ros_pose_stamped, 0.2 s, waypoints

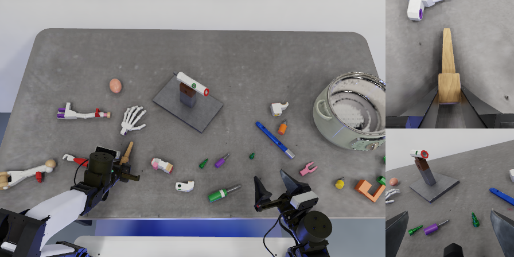R 227 -226 140, 91 37 -18, 29 -89 -34, 88. L 302 216 15, 61 -18 -77, -26 -96 2, 21. Camera -1 4 928, 43 -2 -90, 0 -100 2
right_pose: {position: {x: 0.2275, y: -0.2259, z: 0.1402}, orientation: {x: -0.769, y: -0.013, z: -0.596, w: 0.231}}
right_gripper: {position: 0.0882}
left_pose: {position: {x: 0.3016, y: 0.2157, z: 0.0147}, orientation: {x: 0.932, y: -0.120, z: 0.337, w: 0.055}}
left_gripper: {position: 0.0214}

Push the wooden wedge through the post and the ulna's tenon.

right_pose: {position: {x: 0.2274, y: -0.2259, z: 0.1403}, orientation: {x: -0.769, y: -0.013, z: -0.596, w: 0.231}}
left_pose: {position: {x: 0.3032, y: 0.2153, z: 0.0235}, orientation: {x: 0.931, y: -0.124, z: 0.338, w: 0.053}}
left_gripper: {position: 0.0000}
